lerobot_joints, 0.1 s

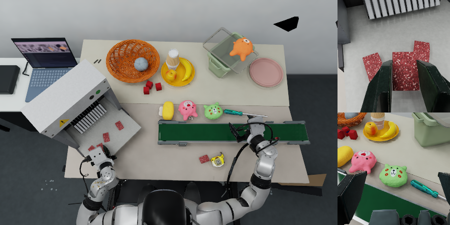R joints -29 -67 -27 4 39 57 46, 351 -292 226, 84 34 -43, 38 -93 -1, 82. L joints 6 59 23 -46 -99 38 74, 255 290 127, 77 43 -48, 49 -87 0, 25. Camera 79 -5 1034, 36 0 -93, 0 -100 0
{"right_j1.pos": -28.6, "right_j2.pos": -67.2, "right_j3.pos": -26.9, "right_j4.pos": 4.1, "right_j5.pos": 38.7, "right_j6.pos": 57.2, "right_j7.pos": 46.2, "right_grip.pos": 100, "left_j1.pos": 6.5, "left_j2.pos": 58.7, "left_j3.pos": 23.3, "left_j4.pos": -46.2, "left_j5.pos": -99.3, "left_j6.pos": 37.5, "left_j7.pos": 73.5, "left_grip.pos": 31}

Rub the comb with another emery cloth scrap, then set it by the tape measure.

{"right_j1.pos": -28.6, "right_j2.pos": -67.2, "right_j3.pos": -26.9, "right_j4.pos": 4.1, "right_j5.pos": 38.7, "right_j6.pos": 57.2, "right_j7.pos": 46.2, "right_grip.pos": 100, "left_j1.pos": -12.8, "left_j2.pos": 59.4, "left_j3.pos": 7.0, "left_j4.pos": -35.5, "left_j5.pos": -100.4, "left_j6.pos": 34.6, "left_j7.pos": 84.1, "left_grip.pos": 0}
